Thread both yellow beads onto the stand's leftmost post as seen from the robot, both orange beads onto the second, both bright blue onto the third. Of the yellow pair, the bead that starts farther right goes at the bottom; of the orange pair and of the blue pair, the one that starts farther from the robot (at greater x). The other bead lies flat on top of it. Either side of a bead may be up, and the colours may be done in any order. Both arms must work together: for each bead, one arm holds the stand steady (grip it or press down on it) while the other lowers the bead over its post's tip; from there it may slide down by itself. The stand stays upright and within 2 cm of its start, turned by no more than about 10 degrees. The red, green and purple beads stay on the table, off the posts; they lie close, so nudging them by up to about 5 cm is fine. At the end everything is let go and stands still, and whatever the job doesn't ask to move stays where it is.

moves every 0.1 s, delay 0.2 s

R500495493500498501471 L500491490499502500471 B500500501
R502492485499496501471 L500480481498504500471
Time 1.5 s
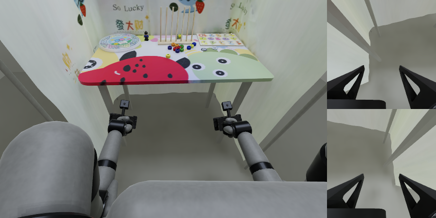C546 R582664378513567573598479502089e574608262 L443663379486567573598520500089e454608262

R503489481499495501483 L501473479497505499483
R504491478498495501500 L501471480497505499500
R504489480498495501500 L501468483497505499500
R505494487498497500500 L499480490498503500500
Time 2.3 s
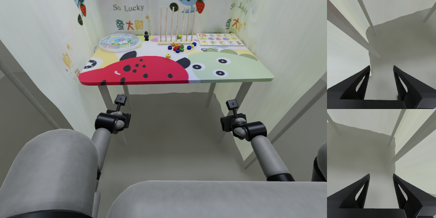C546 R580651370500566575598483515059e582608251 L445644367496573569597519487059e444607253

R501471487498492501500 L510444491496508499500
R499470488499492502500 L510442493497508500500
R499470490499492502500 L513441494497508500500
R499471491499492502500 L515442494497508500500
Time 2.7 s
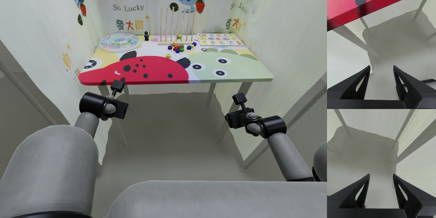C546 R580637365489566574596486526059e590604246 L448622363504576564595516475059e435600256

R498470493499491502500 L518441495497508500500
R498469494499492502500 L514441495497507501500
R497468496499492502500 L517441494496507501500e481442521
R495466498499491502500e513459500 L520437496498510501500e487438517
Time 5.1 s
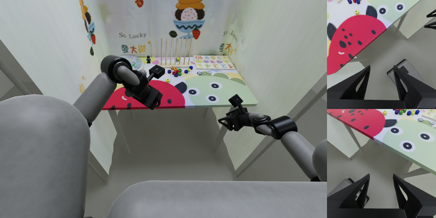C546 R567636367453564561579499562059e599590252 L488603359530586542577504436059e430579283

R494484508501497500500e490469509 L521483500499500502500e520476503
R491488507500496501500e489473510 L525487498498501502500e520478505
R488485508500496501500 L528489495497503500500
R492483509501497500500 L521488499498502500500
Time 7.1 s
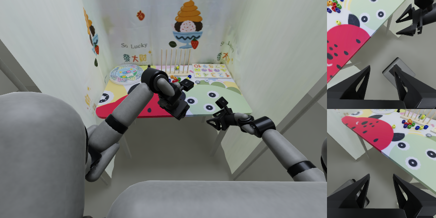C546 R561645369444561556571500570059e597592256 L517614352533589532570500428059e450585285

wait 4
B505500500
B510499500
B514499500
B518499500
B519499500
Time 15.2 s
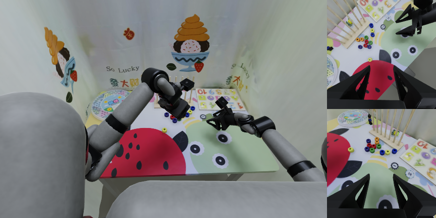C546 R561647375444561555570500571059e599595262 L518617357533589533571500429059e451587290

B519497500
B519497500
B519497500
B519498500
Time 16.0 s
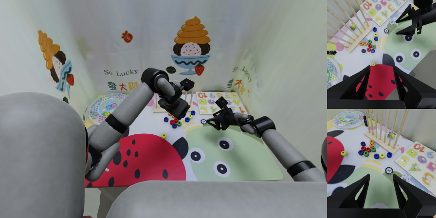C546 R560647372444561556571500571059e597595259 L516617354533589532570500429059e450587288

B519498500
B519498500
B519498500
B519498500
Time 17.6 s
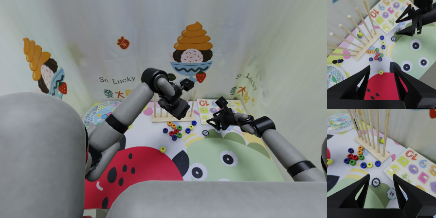C546 R560645374444561556571500571059e596593261 L516614356533589532570500429059e449585289

hold
hold
hold
hold
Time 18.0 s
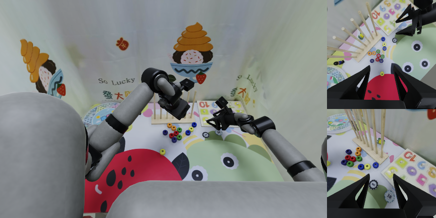C546 R561645371444561556570500571059e598592259 L517614353533589532570500429059e450585286

R503500505500499500460 L508507506501500499483
R505501511500499500460 L516516512502500498483
R506501515500499500460 L520522516502500498491
R504499516501499501476 L520522517e513499506
R504500516501500501495 L523521517502500498500e518502506
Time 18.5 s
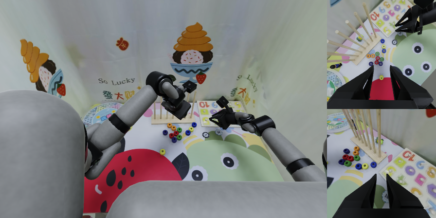C546 R563646374444562555570501571015e597592261 L521619356534588534570500429041e451583288

R505502515 L526523514502501496500
R505503515 L523526513502501497500
R505503515 L519525514
R504505514 L519525513502500497500
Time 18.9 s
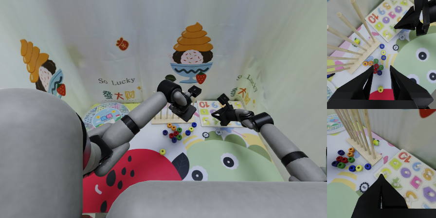C546 R565647380443561556570501571000e595591267 L529630362536586536571500429041e457583290

R503506513 L519526512502501496500e519507499
R503508512 L517529510502501498500e520507499
R501506509 L516531505501501497500
R499503505 L512528503501501497500
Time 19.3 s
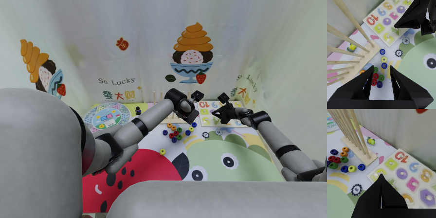C546 R568651385443561555570501571000e592590273 L535641368537584539570502429041e463584291

R500502503 L508523503
R501502502 L508519502
R502502502 L509513502501501498500
L507510501
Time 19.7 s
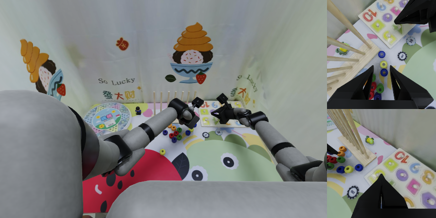C546 R568653387443561555570501571000e589589276 L538652370539583540571501429041e469586291

R501498501 L503510499
R500497501 L502509499
L503507499
L504506500
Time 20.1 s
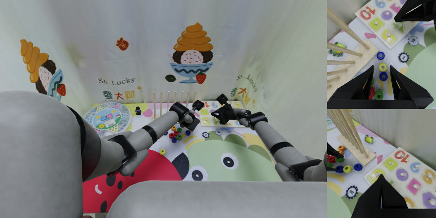C546 R568654387443561555570501571000e589589277 L539657371539583540570501429041e471586291

L503506500501500498500
L503506500
L501504499
hold
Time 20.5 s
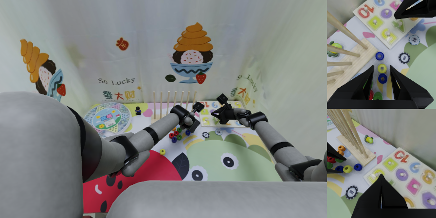C546 R568654387443561555570501571000e589589277 L540659371540582541570501429041e472586291

L502498501
hold
L502498501
hold
hold
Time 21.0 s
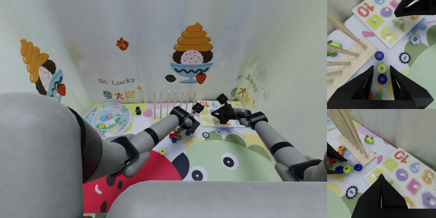C546 R568654387443561555570501571000e589589277 L540660370540582541570501429041e473587291

hold
L500508500
L500516500
L500519498
L501515498
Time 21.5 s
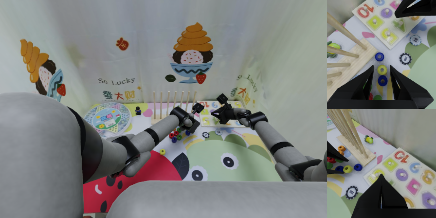C546 R568654387443561555570501571000e589589277 L540662371541581541570501429041e473587291

L502507500
L501504500
L501501500500501500460
L500500500499501500460
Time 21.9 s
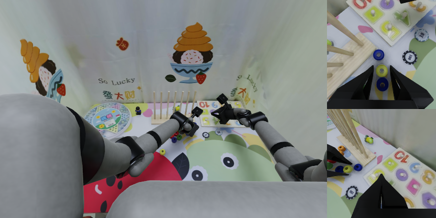C546 R568654387443561555570501571000e589589277 L540667371541582541570501429041e476587291

L500499500500500500473
L499500500500500500473
L499500500500500501473
L498487501
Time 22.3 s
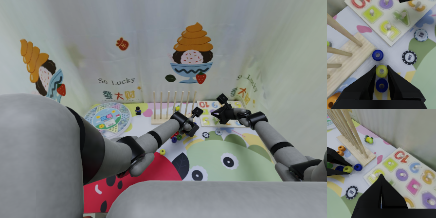C546 R568654387443561555570501571000e589589277 L541668371542582540570500428028e476587291

L496476500
R493500500 L491466502
R486501500 L485464503
R481502500 L482466501
R473506498 L481468501
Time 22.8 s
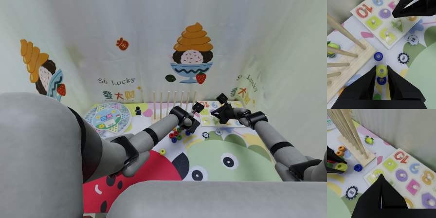C546 R567653388443560556570500572000e588589277 L540658371542581540569499428028e471586291

R470508497 L479468501
R467509496 L478468502
R469511497 L475469504
R470513498 L474469505
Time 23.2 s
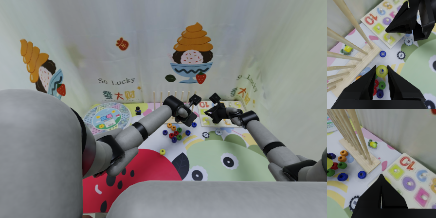C546 R557654388443560556570500572000e585591277 L534645370542582539569499428028e462584291

R470514498 L474470504
R478515497 L474470504
R486514498 L474471504
R492514499 L474472503
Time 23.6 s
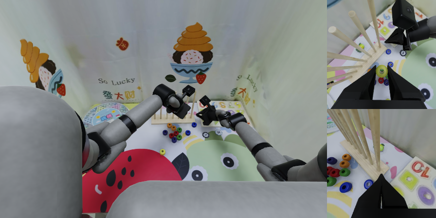C546 R546658388443560556570500572000e580593278 L525633372541582540570500428028e454581291

R495510500 L473473504
R497504502 L472473505
R500500504 L471474506
R501500503 L471475507e483485499
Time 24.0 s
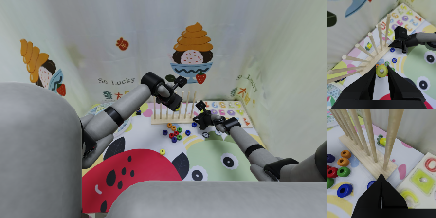C546 R543664386442561554569502572000e577594280 L515623374541582540570500429028e447576291

R499502501 L471477508
R499502502 L470478509
R500501502 L470480512
R500502501 L471482516
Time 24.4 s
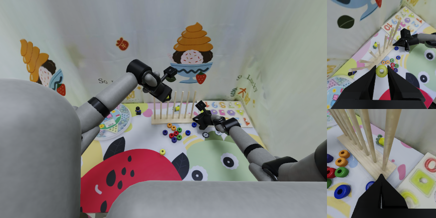C546 R543665386443561555570501572000e576593280 L504614378542582540570499429028e441570291

R500503499 L473485517
R500503499 L480490512
R501504497 L486495513
R501506497 L490499513
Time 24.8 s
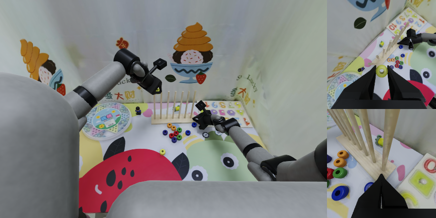C546 R543665387442560555570500572000e575593281 L494608383541582540570499428028e437563292

R501506497 L491500513
R502506497 L497499510
R502506496 L500499505
R502506496 L501501502
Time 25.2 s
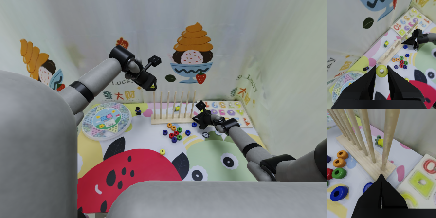C546 R543665388442559556570500572000e575593282 L489608388540582540570500429028e436560293

R501505496 L502504501
R501505496 L502507501
R501505496 L501508501
R500504497 L502507500
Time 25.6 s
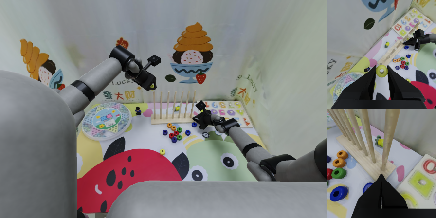C546 R543665388442559556569500572000e575593282 L488609390540582541570501429028e437559294

R500504497 L502507499
R501504496 L502504499
R502504496 L502501499
R501504497 L502500499
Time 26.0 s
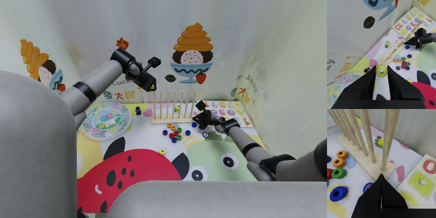C546 R543665388442559556569500572000e575593282 L488611391540582541570501429028e438560294

R500504497
R500504497
R501504497
R501504496
R501504496
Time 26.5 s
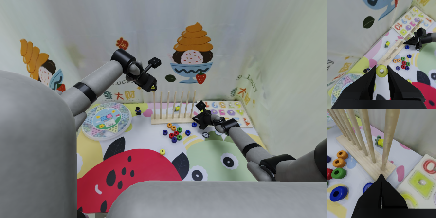C546 R543665388442559556569500572000e575593282 L489611390541582540570500429028e438560294

R501504497
R500504497
R501504497
R501504497
R502504497 L501504502
R502504497 L502508505
R502504497 L503510504
R501504497 L503507504
R502504497 L502505503
R502504497 L500505501
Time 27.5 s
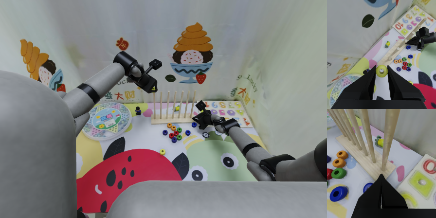C546 R543665388442559556570500572000e574593282 L490614392541582540570500429028e440561295

R502504497 L499504501
R501504497 L499505501
R502504497 L500506501
R502504497 L501506501
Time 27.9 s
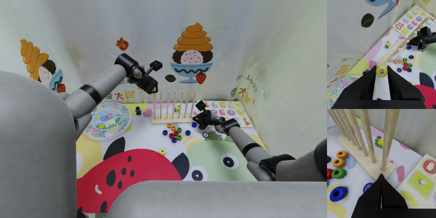C546 R543665388442559556570500572000e574593282 L490616393541582541570501428028e441562296

R502504497 L500504500
R502504497
R501504497
R501504497
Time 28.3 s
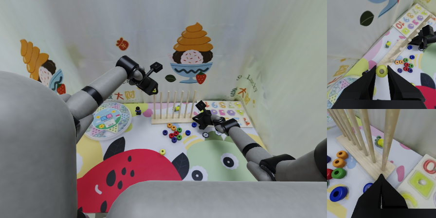C546 R543665388442559556570500572000e574593282 L490618393541582540570500428028e441562296

R502504497
R502504496
R502504497
R501503497
R500503497 L500499500500500500514
R501504497 L500500500500500500513
R500503497 L499500500500500500512
R501503497
R501504497
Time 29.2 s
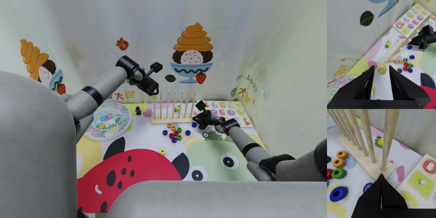C546 R543665388442559556570500572000e574593282 L490618393541582540570500428038e441562296

R500503497
R501503497
R501503497 L499489497
R500503497 L499479495
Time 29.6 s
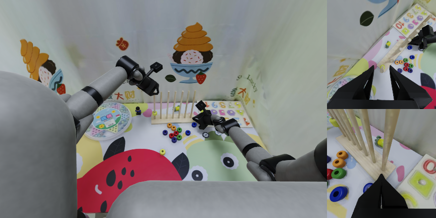C546 R543665388442559556570500572000e574593282 L490618393541582540570500428039e441562295

R500503497 L500481481
R500503497 L500488471
R500503497 L498496473
R500503497 L496511470
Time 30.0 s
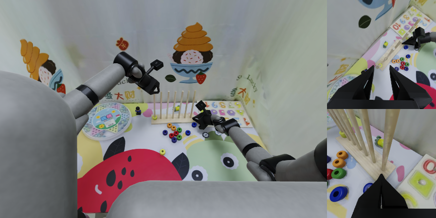C546 R543665388442559556570500572000e574593282 L492612388542581540569500428039e438562293

R500503497 L499513468
R500503497 L502513466
R500503497 L500517467
R500503497 L501519468
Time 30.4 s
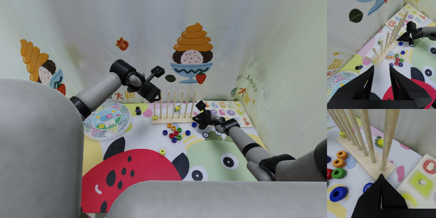C546 R543665388442559556570500572000e574593282 L493615376542581540569500428039e432567286

R500503497 L502520468
R500503497 L504520469
R500503497 L504521470
R500503497 L505521472
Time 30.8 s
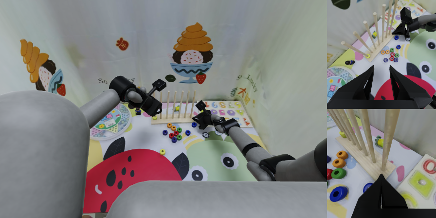C546 R543665388442559556570500572000e574593282 L494622363542582540569500428039e428573278

R500503497 L506523472
R500503497 L506524473
R500503497 L505524474
R500503497 L505525476
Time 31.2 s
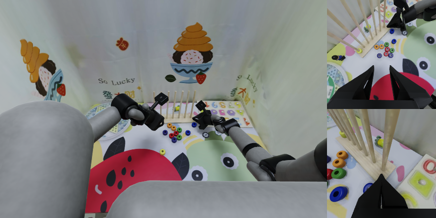C546 R543665388442559556570500572000e574593282 L497632352542582540570499428039e427578271

R500503497 L505526478
R500503497 L505527479
R500503497 L503528483
R500503497 L501527488
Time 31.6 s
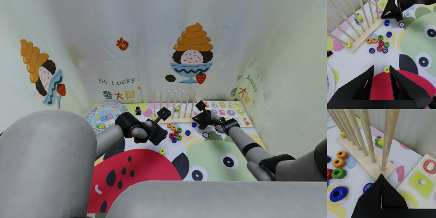C546 R543665388442559556570500572000e574593282 L500642342542582539569499428039e427582264

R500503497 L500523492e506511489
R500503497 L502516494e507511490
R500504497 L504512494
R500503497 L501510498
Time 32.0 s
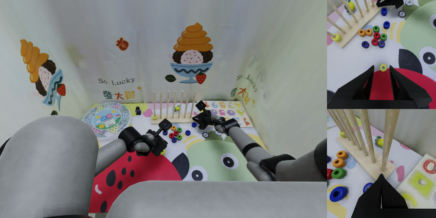C546 R543665388442559556570500572000e574593282 L500653337541582540569500428039e428585260

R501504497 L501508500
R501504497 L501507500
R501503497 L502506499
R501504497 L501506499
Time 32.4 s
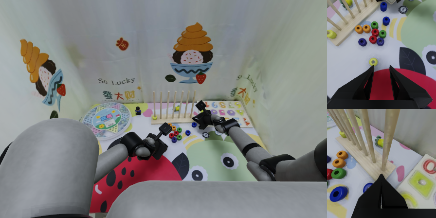C546 R543665388442559556570500572000e574593282 L500657336541582540570500428039e430588258

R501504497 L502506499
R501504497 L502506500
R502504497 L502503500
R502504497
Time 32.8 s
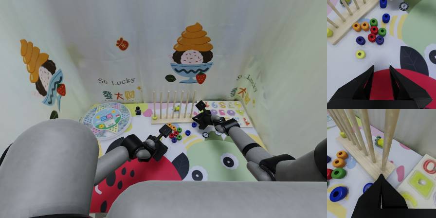C546 R543665388442559556570500572000e574593282 L500660336541582540570500428039e430588258

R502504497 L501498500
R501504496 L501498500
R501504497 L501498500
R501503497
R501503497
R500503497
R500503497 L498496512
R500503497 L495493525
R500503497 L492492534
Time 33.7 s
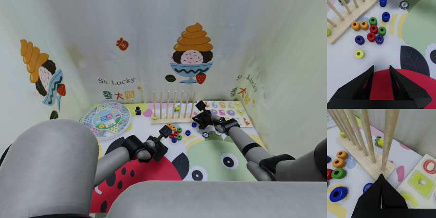C546 R543665388442559556570500572000e574593282 L501661336541582540570500428039e431589259

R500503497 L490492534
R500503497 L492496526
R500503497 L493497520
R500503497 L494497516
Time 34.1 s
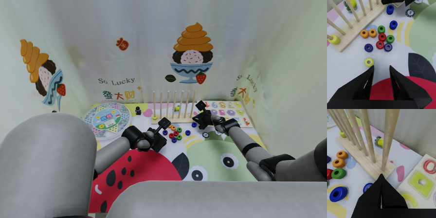C546 R543665388442559556570500572000e574593282 L499659346542581540569499428039e433588264

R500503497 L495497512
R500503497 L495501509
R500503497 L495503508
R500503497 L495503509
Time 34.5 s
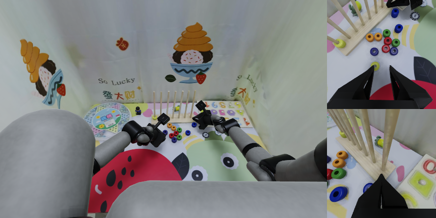C546 R543665388442559556570500572000e574593282 L498659351542582540569499428039e434588267

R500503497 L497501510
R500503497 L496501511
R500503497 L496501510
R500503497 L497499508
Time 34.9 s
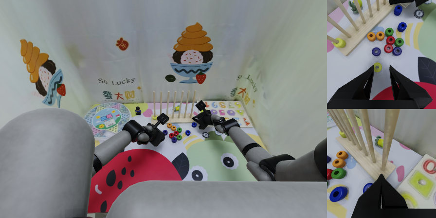C546 R543665388442559556570500572000e574593282 L498661353542582539569499428039e436588269

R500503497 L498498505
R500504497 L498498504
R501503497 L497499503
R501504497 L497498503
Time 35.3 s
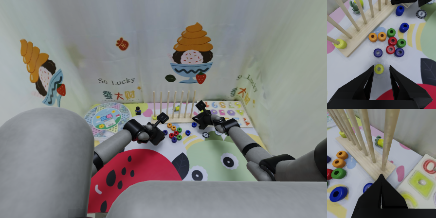C546 R543665388442559556570500572000e574593282 L497661355542582539569499428039e436588270

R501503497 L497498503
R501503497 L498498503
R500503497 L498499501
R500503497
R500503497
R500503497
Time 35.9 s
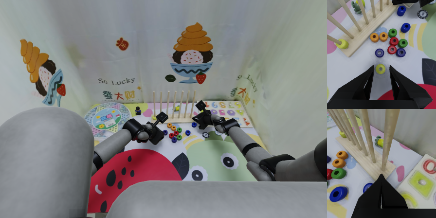C546 R543665388442559556570500572000e574593282 L497661356541582540570500428039e436588270

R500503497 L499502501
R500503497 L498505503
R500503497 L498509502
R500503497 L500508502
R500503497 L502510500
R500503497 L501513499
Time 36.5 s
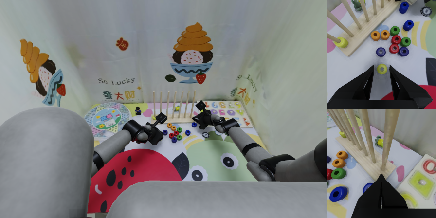C546 R543665388442559556570500572000e574593282 L496664357541582540570500428039e437588270

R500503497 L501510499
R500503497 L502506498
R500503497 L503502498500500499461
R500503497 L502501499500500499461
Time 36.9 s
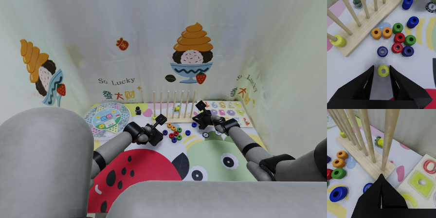C546 R543665388442559556570500572000e574593282 L495667357541582540570501428039e439589270

R500503497 L501502498499500500473
R500503497 L500502498499500500473
R500503497 L500502498499500500473
R500503497 L500490498
